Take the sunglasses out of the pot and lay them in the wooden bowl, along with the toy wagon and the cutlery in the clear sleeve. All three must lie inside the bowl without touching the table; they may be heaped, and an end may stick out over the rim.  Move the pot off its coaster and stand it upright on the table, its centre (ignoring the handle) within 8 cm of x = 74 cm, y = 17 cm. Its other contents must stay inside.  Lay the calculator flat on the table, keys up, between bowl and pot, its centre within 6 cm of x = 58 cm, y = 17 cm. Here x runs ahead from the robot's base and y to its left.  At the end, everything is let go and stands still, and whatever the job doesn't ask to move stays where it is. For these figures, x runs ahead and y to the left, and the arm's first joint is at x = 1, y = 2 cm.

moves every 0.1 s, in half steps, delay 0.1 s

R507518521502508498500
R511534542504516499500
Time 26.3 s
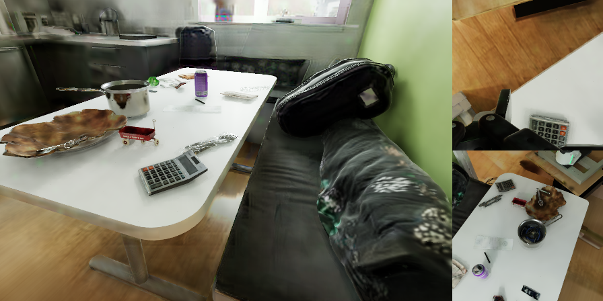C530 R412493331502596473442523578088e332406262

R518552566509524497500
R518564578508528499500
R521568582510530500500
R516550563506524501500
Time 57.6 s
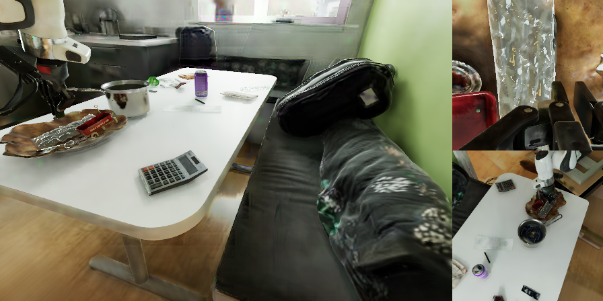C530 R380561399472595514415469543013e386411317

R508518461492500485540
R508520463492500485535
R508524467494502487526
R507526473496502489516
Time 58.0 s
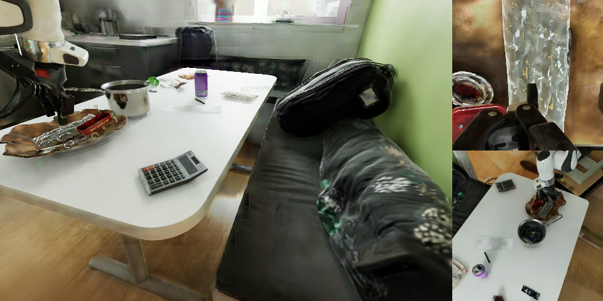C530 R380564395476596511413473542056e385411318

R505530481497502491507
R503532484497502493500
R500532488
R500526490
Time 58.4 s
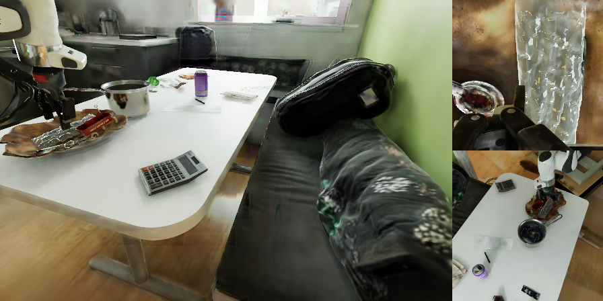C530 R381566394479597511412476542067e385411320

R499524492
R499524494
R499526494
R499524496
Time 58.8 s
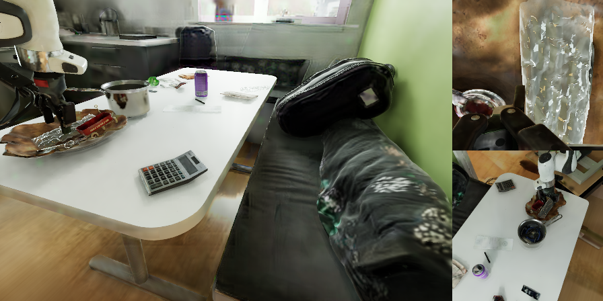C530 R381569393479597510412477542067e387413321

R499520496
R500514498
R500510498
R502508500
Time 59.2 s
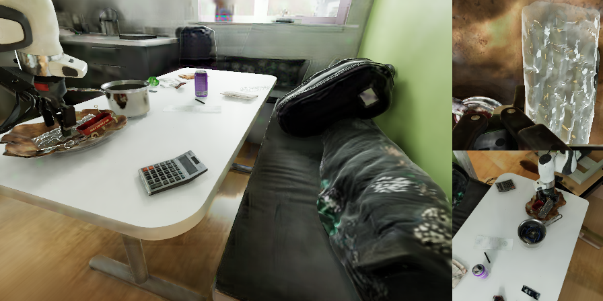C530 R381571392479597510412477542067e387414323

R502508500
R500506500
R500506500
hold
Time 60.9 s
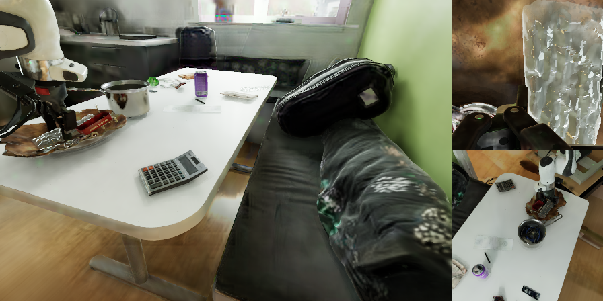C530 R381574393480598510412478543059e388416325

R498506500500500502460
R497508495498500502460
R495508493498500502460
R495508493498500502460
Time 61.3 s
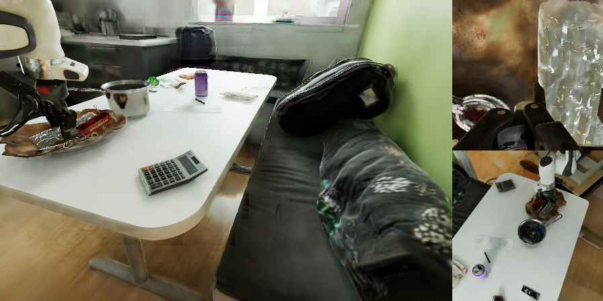C530 R381574394481598510412478543042e388416325

R495508493498500502460
R495508493
R495508493
R495508493
R495508493
R493488495
R490468496
R488448498
R486428498
R492432497
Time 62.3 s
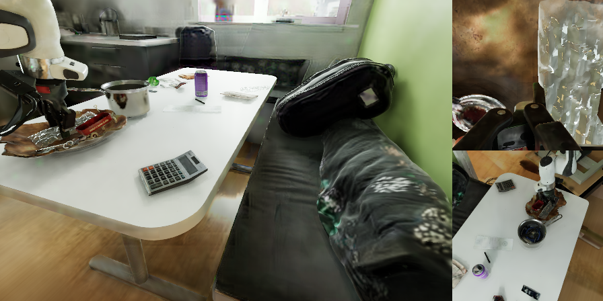C530 R380573394480597510412477543042e388416325

R501440496
R506456491
R504466488
R502472486
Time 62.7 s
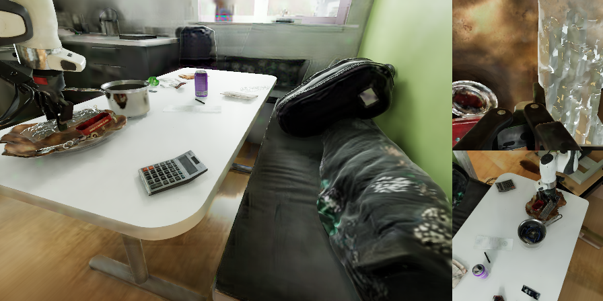C530 R379568395479597510412477542042e386413322

R502472486
R504474488
R505476493
R505484495
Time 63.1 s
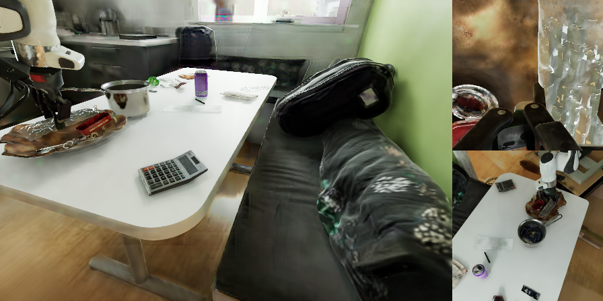C530 R379566394479597509413477544042e384412320

R502492498
hold
R500504502
R499506504
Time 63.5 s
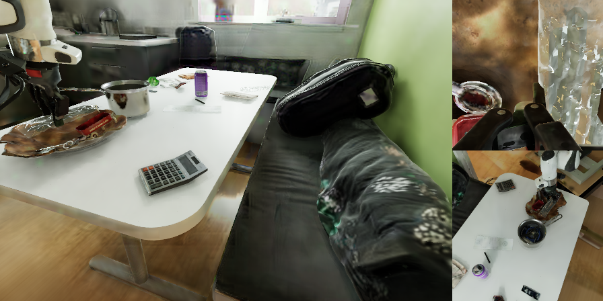C530 R380564393481598509413479544042e382410318

R499506504
R499506504
R499506504
R499506504
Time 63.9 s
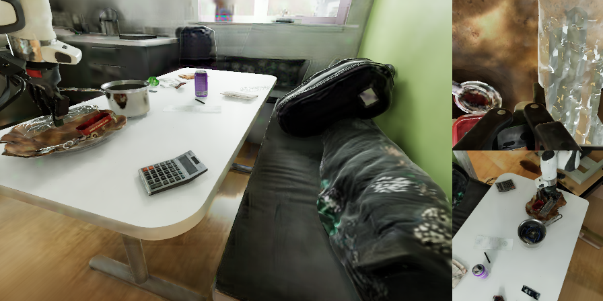C530 R379564393480598509412478543042e382410318

R499506504
R499504504
R501504504
R501502506
R503502507
R503500509
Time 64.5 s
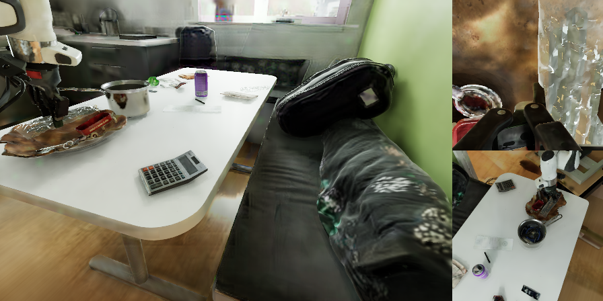C530 R379565393480598509412478543042e382410319

R503500507
R501500504
hold
hold
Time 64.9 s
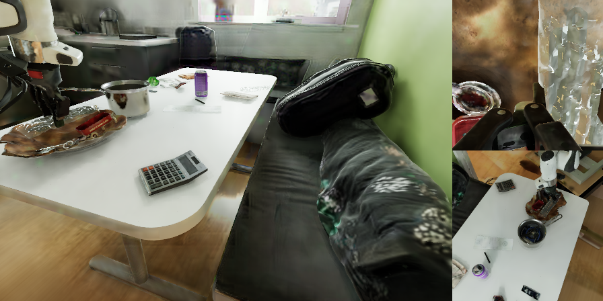C530 R379565394480598509413478543042e383410319

hold
R499514496
R497524491
R496528489
R494532487
R492528487
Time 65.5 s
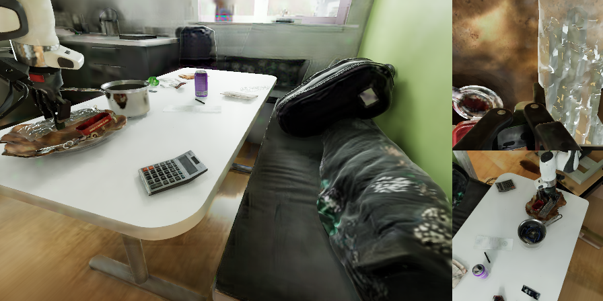C530 R380567393479597510413477544042e385412320

R492526487
R494520489
R496518489
R495518491
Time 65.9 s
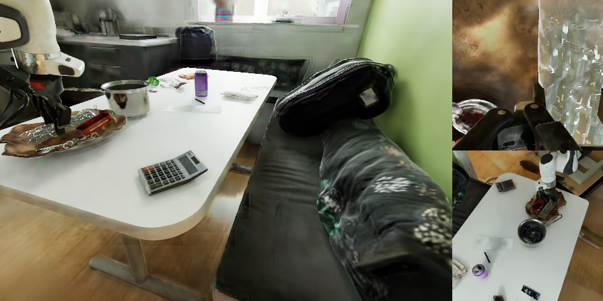C530 R379571393479597510414476544042e387414323

R497520491
R497516493501498496515
R497510493500498498515
R495506493498498498515
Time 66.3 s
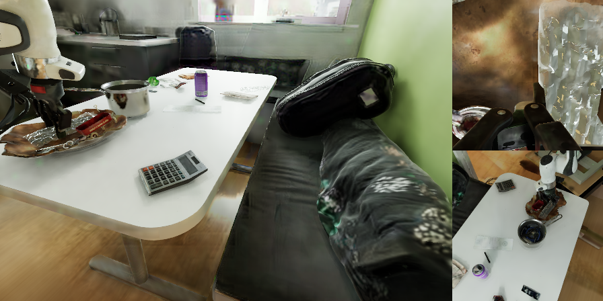C530 R379573392479597510414477544045e387415324

R495504493498496498508
R497502495
R497500495
R497500495
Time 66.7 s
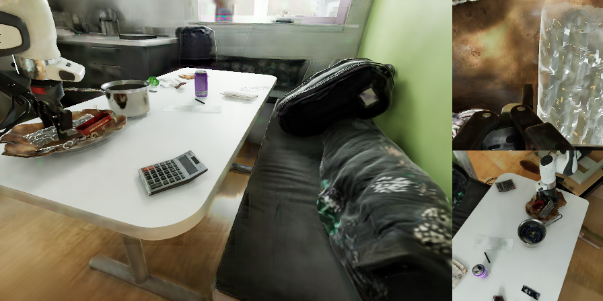C530 R379573392479597510413477543057e388415324

R497500495
R497500495
R497500495
R497500495
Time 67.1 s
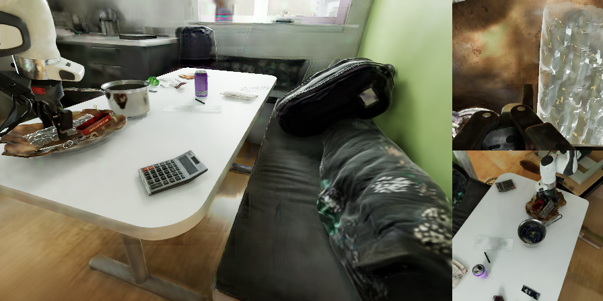C530 R379573392480597510412477542057e388415324

R499500496
R499500496
R499500496
R499500496
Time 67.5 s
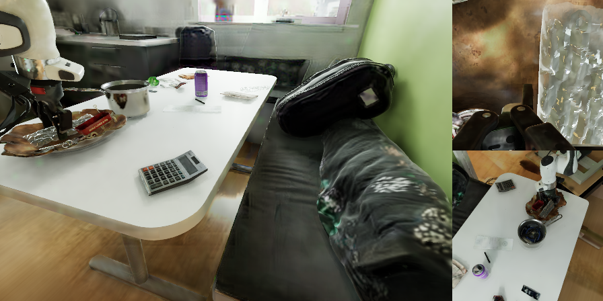C530 R379574392480597509413478543057e387415325

R499500496
R499498496
R499498496
R499500496
R499500496
hold
R498474498
R498448500
R501406504
R507368509
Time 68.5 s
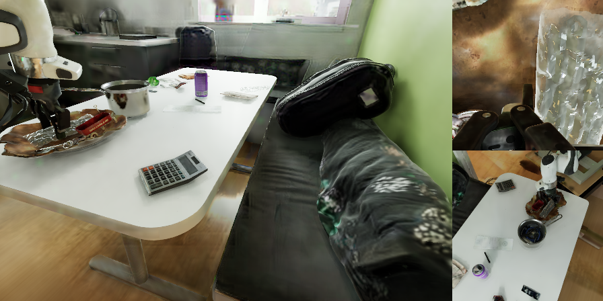C530 R378572391480597509412478543057e386414323

R524358538494506497464
R538362565489508494464
R542392588487510494467
R540420604487512496477
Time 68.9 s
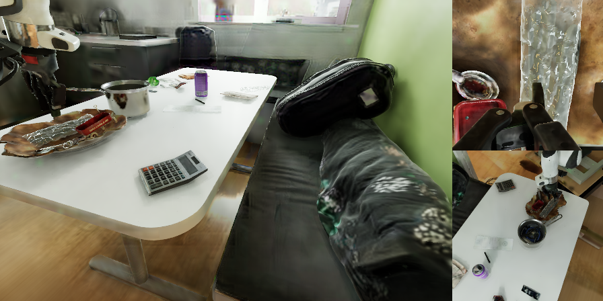C530 R379557394481598507413480545043e378407314

R539446606486512500487
R539462608486512502500
R538472612485512504500
R538478616485512504500
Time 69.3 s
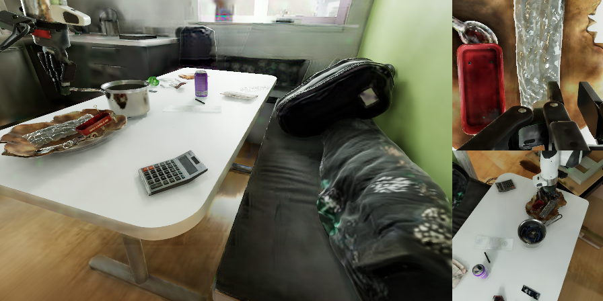C530 R385545407487599500415489551020e377407315

R537480618485512504500
R539480620485512504500
R539480618485512504500
R541478618483512503500
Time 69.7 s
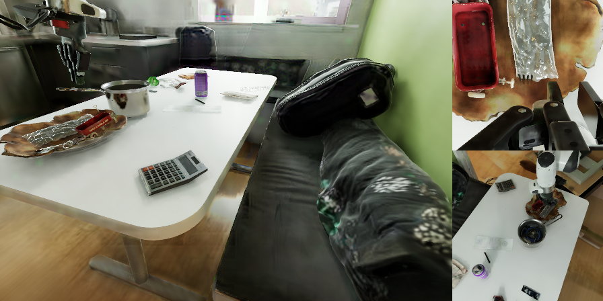C530 R389542418488599495417493556020e381412322

R541478618483512503500
R543480619483512503500
R544482617485512504500
R543486608485512504500
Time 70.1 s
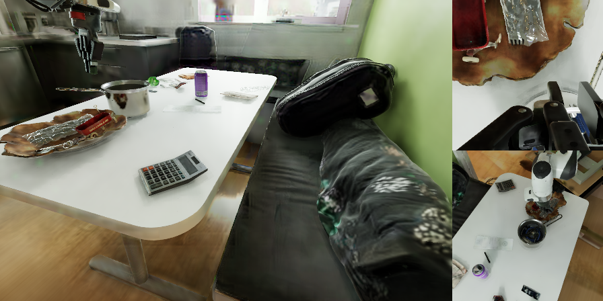C530 R393536434490599487421500561020e385421333

R539490598487512504500
R535494585489510504500
R530500566491508505500
R527500555493506505500
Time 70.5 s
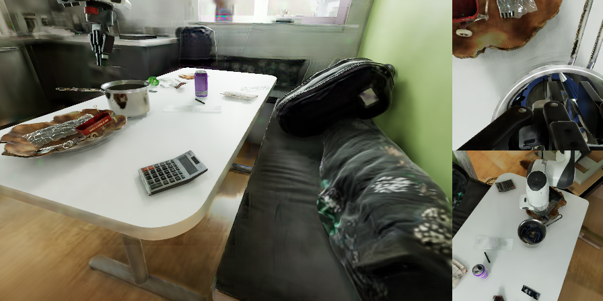C530 R397533445490598482424504565020e387431343

R527500547493506505500
R526500541495506505500
R524500536495504505500
R523502532495504505500
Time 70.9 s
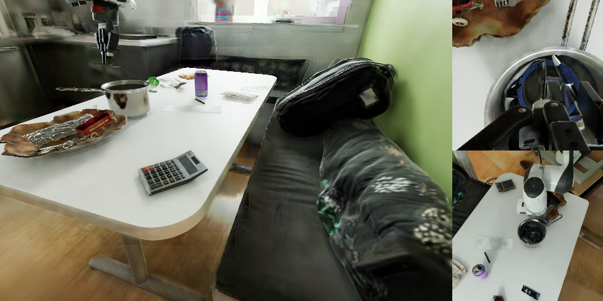C530 R398532450490597479425506566020e386439348

R523502530495504505500
R522502528497504506500
R520504526497504504500
R519506517
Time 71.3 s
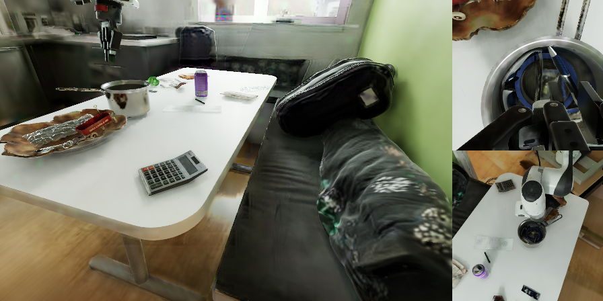C530 R399531453490597478426508567020e386444351

R518508511
R517508507499502506500
R518508503499502506500
R518506501499502506500
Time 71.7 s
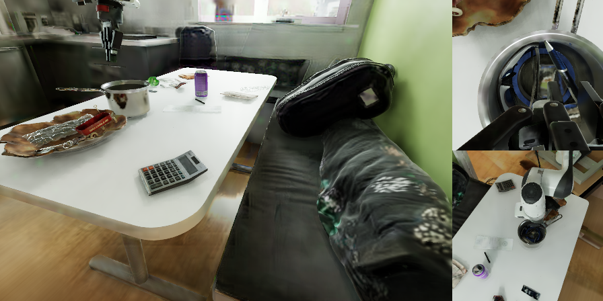C530 R400531455490597478426508567020e385447353

R516504503
R512500504
R505498505
R499494504
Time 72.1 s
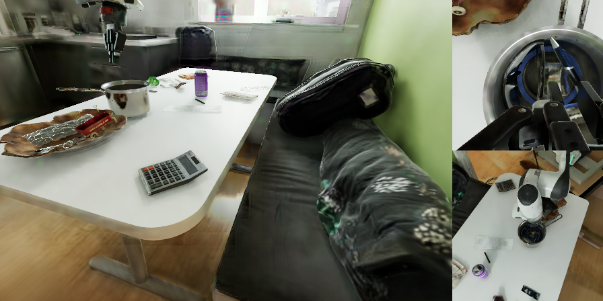C530 R402533455489597477427508568020e386450354

R496494501
R492496501
R492498499
R494500499
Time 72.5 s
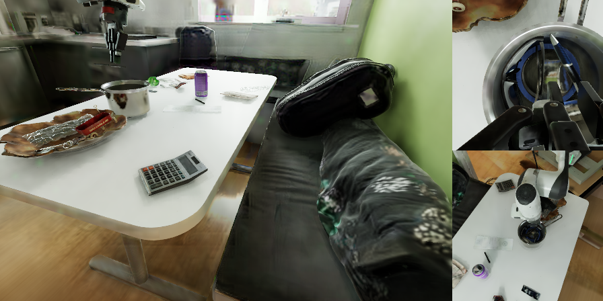C530 R402532456488597477427507568020e386451354

R496500497
R496500497
hold
hold
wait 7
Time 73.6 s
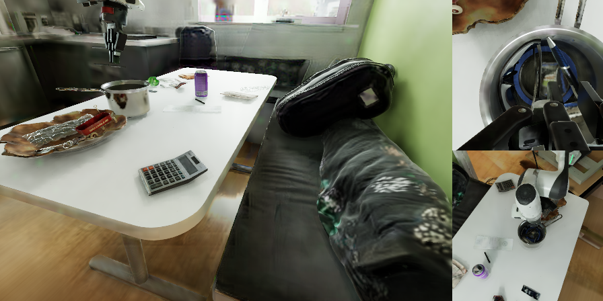C530 R402532455487597477427506568020e386450354

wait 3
R506518489
R511540480
R515566472
R516582466500498498500
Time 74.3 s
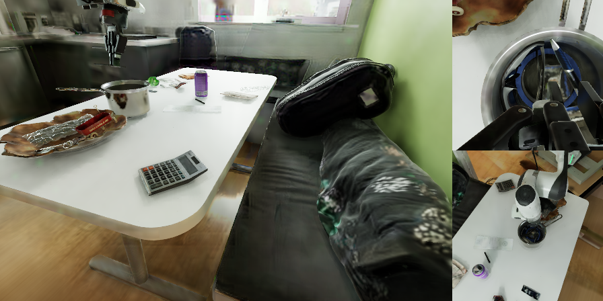C530 R402534454487596477427506568020e387450354

R513570472
R506566477498496500500
R503564484
R499564492498496500500
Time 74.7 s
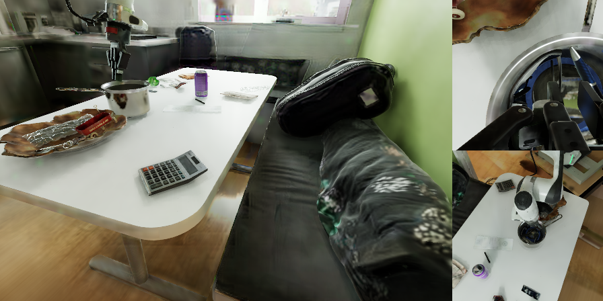C530 R403546450486596475427507568020e390449352

R500570500
R501566506498496500500
R504560511
R506554515
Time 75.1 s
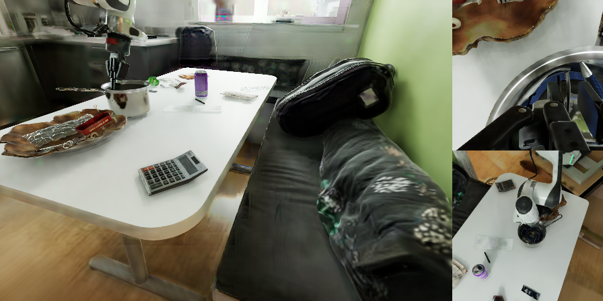C530 R402554446485595473427507567020e390451353

R505548519500496498500
R505544519
R505542521
R503542521500496498500
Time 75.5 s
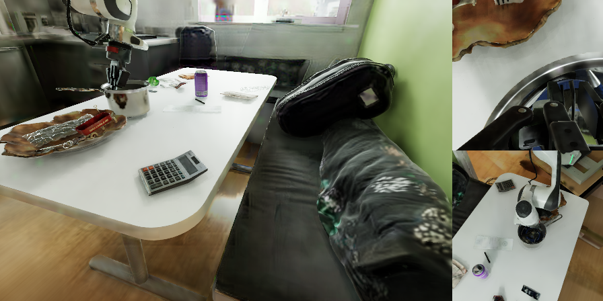C530 R401560445483594471426508567020e391454354

R503542521
R501544520
R497546520498496498500
R499540520498496498481
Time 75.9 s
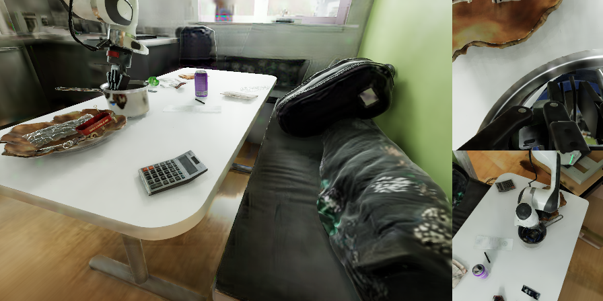C530 R401563445483594470426508567020e391456354

R499534520500496498481
R501530516498498498484
R507520517501498496494
R509514518
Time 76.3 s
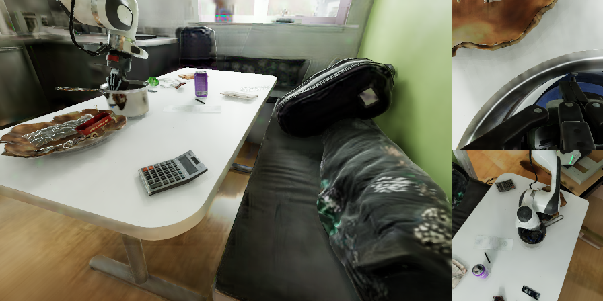C530 R399567445482593469426508567003e390459355

R509510518
R509510518
R509508518
R510508516
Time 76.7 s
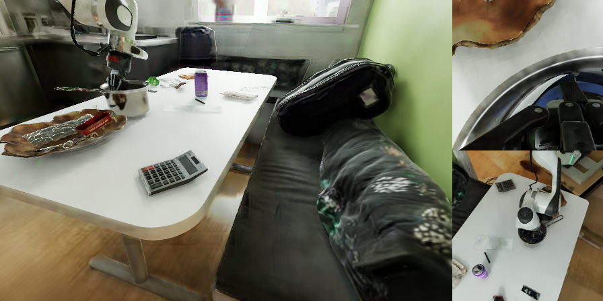C530 R399567445483593468425509566002e390460356

R510508516
R510508514
R510492516
R507470517
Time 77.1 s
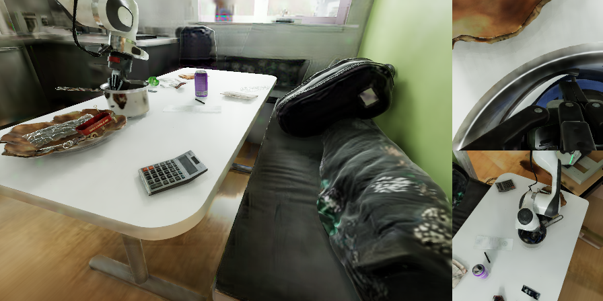C530 R400568446484593468425509566002e389462357

R508446515
R506426513
R505398505
R500374498
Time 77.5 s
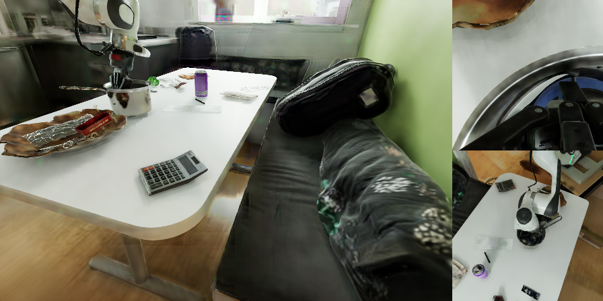C530 R401566449484594471425508566002e389462357

R497352491
R494340487
R491348480
R487364478495500503498
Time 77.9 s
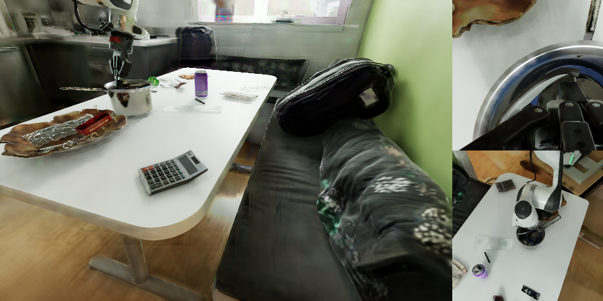C530 R403550451486595472425509566002e388458356

R486402475495500503498
R486436475495500505498
R486460475495500505498
R486470475493500505498
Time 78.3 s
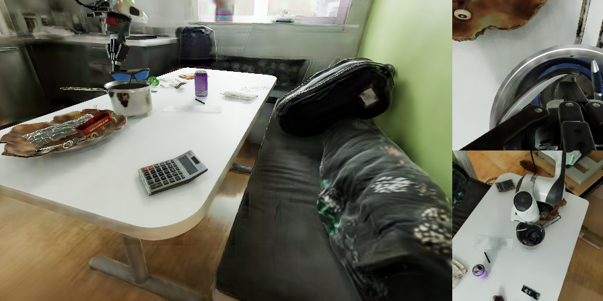C530 R403540452486595472425509566002e387454355

R486470475493500505498
R485470477495500503498
R488472484
R492474487
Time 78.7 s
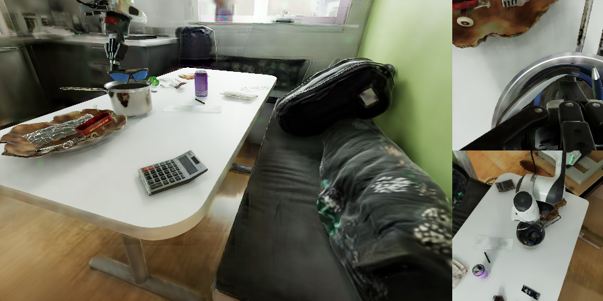C530 R402539450485594470425509566002e387453355

R496482485
R498492488
R500502490
R501506494
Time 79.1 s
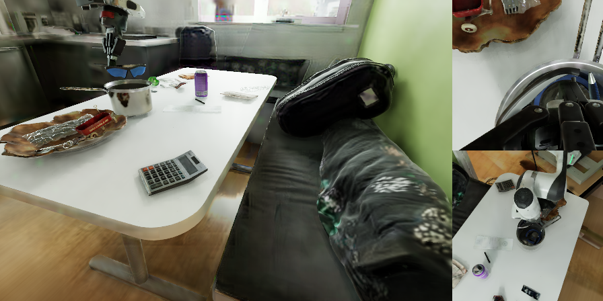C530 R401535449485594470425509565002e387451354

R500506500
R499504504
R501502508
R500500510
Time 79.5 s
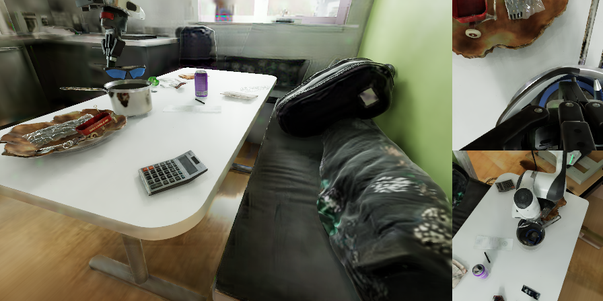C530 R401536447484594468425509565002e387450354

R501500508
R501500506
R501502504
hold
